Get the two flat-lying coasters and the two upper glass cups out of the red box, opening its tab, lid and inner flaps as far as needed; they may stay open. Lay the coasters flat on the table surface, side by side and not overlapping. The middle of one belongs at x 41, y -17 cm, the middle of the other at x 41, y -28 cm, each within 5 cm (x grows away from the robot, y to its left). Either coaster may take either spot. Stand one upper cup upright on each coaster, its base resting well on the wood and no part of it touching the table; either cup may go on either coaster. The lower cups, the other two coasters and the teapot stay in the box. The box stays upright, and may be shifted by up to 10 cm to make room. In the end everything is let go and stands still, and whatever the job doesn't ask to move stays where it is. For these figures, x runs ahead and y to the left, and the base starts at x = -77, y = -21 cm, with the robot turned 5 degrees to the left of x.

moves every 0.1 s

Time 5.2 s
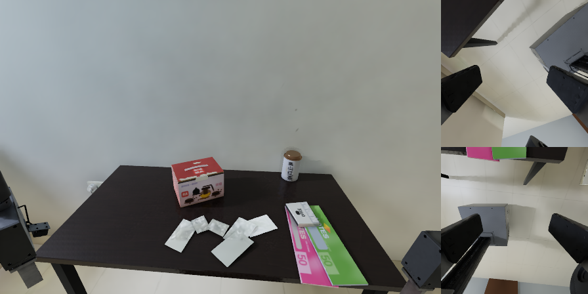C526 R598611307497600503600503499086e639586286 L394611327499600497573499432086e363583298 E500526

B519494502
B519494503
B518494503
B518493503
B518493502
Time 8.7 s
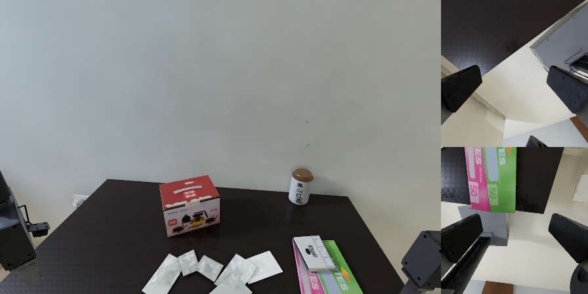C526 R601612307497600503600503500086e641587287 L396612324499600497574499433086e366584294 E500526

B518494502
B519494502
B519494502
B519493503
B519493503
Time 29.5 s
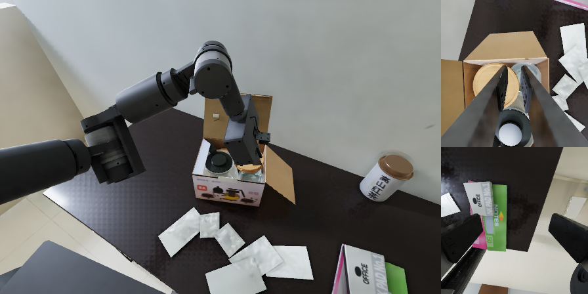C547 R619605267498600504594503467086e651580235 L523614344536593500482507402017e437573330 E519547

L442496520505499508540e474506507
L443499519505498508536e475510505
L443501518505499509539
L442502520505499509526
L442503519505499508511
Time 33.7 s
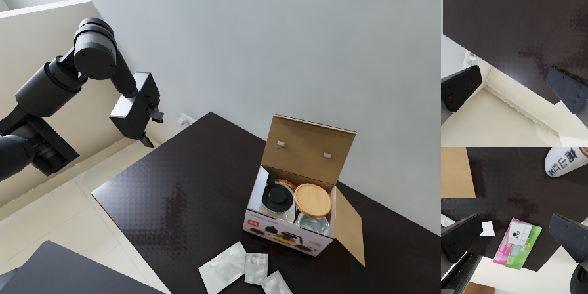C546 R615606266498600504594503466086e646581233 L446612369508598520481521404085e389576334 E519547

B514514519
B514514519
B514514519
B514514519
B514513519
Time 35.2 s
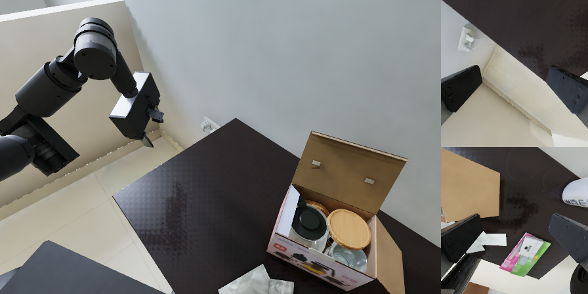C547 R619605269498600504595503468086e651580237 L448611370507598520483521404085e393575334 E514547

E228540
E275514
E345501
E416500
E479500
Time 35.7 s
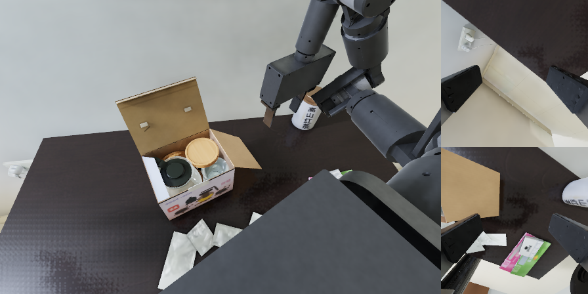C555 R540603347496600501581503558086e584579354 L358609268488598518568521430085e354573201 E465555

hold
hold
R494504498499500506500
R489509496498500512500
R485508494498503511500
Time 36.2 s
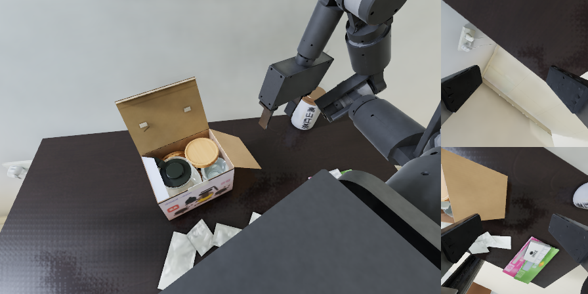C555 R537605347487599499581511558086e587582353 L357609267488598518568521430085e354573201 E465555

R482507493498505507500
R466504489494512507500
R452502486491519507500
R447498485489525506500
R446495486486529505500
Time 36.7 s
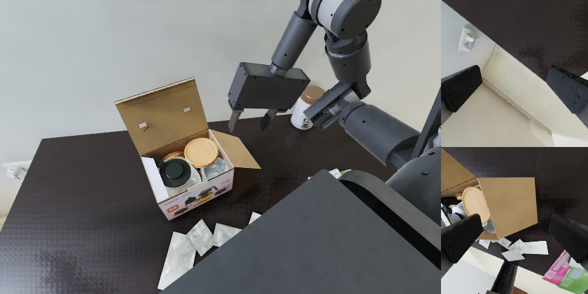C555 R514607340471595492593530522086e576585351 L357609267488598518568521430085e354573201 E465555

R444500483488530500500
R443506479491532494500e436502488
R448510477495530489500e427500480
R453513475497529485500
R464514480500527485500
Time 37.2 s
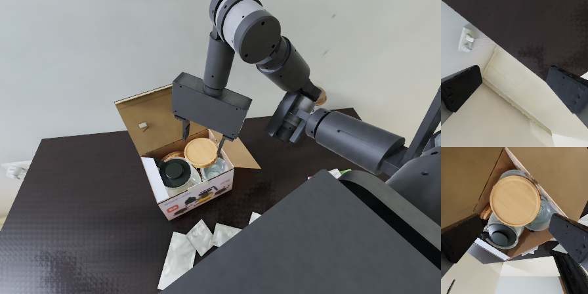C555 R486612329483598495591514461086e547584344 L357609267488598518568521430085e354573201 E465555

R473513484502524485500
R486510492502517488500e466495478
R496508497503511491500e479501483
R499505498501506495500
hold
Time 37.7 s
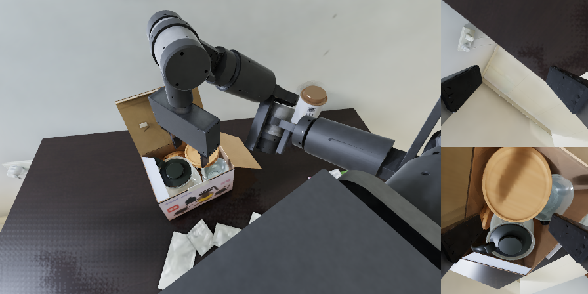C555 R481616326499600500580501440086e533581336 L357609267488598518568521430085e354573201 E465555

hold
hold
R501508500
R502517499
R502517499
R501514500
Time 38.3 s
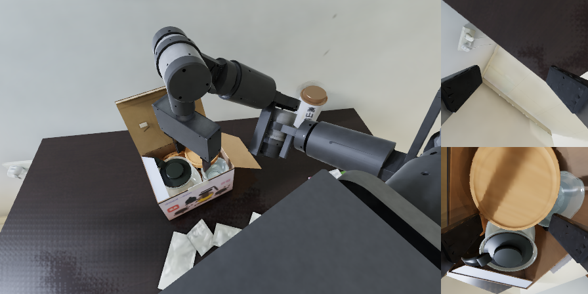C555 R482622326500600500579500439086e535585336 L357609267488598518568521430085e354573201 E465555

R502508506
R504502511
R502499507500501500484e501502499
R501499502501501500484e498503497
R500500500501500500486
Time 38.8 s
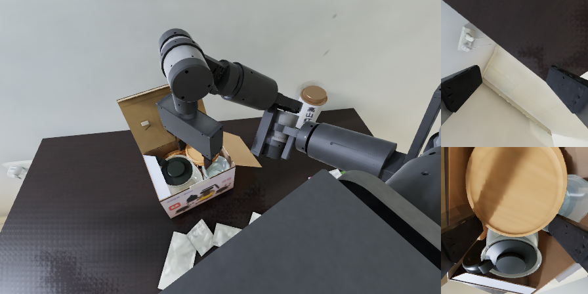C555 R483624329499600501579501439086e537586336 L357609267488598518568521430085e354573201 E465555

R500500500500500500486
R500499500500500500486
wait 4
R500496500
R499492500
R499486498500504501490
R499481496500507503490
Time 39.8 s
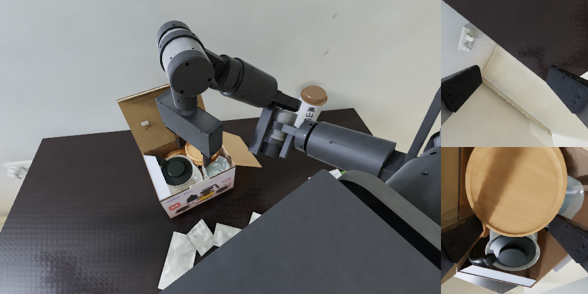C555 R483620328498600501576502435086e536585337 L357609267488598518568521430085e354573201 E465555

R504482500501508505490
R508484504501509506490
R519487509499507506490
R529489513499504507490
R532495516499501506490
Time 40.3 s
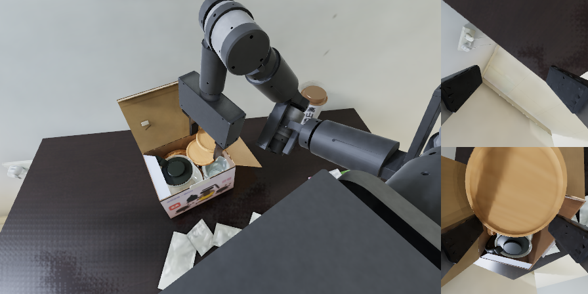C555 R492612332486599501568510427085e544588340 L357609267488598518568521430086e354573201 E465555

R533499518499499504490
R536508525500497502490e543508516
R538516530500495501490e552509515
R540523535500493499490
R541528538501491497490
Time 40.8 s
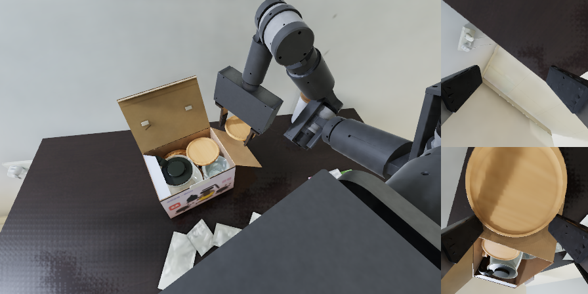C555 R512620347485599500576512436086e567594346 L357609267488598518568521430086e354573201 E465555

R542528537501491495490
R545528535501490494490
R542528532501489494490
R541529530501489493490
R529527521501492495490
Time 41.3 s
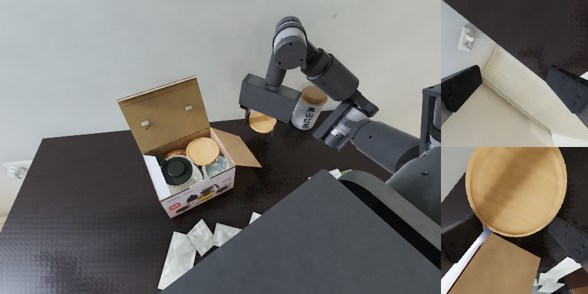C555 R533636365496600500589504454086e588596345 L357609267488598518568521430086e354573201 E465555

R519526512500494497490
R509527506500494497490
R503529502501495498490
R501522500500497499490
R501515500
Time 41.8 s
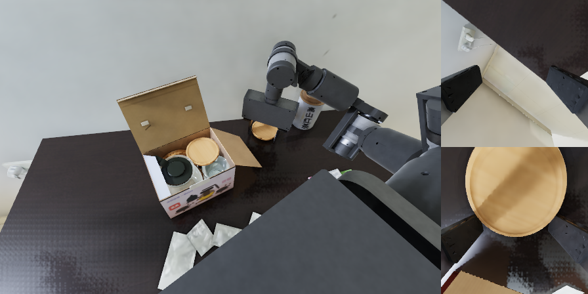C555 R537649367500600500592500462086e593599342 L357609267488598518568521430086e354573201 E465555

R499507498500499500514
R498501496
R499499498
hold
hold
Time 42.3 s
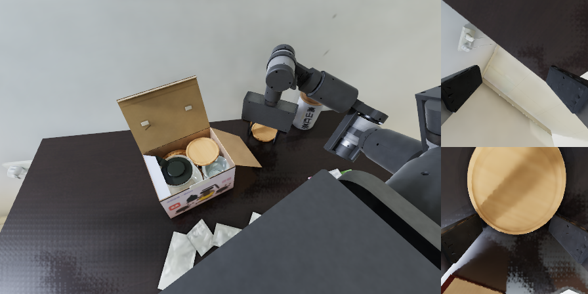C555 R537650367500600500593500462087e594600342 L357609267488598518568521430086e354573201 E465555

hold
R499484499500501501500
R499468497500502501500
R496465496499503502500
R494467496498503503500
R483467487498504506500
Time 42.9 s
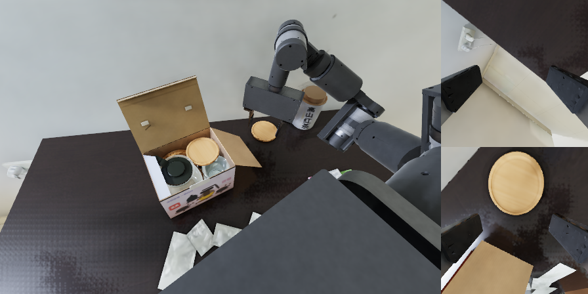C555 R534635364496600498590503457087e589596346 L357609267488598518568521430086e354573201 E465555

R472466479498505508500
R465469472497505508500
R460471468497505508500
R457473466497505507500
R458475466497505505500
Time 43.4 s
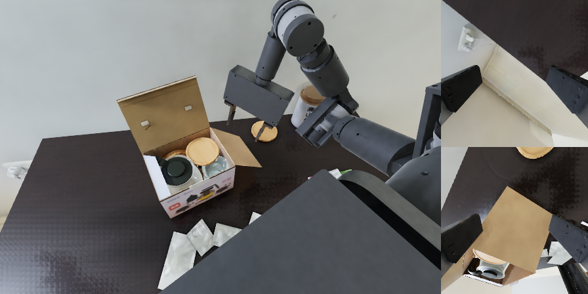C555 R514619348481598494583512446087e573594347 L357609267488598518568521430086e354573201 E465555

R457478465498504503500
R455481464498504502500
R453488467499503500500
R450493469501502499500
R456500475503502498500
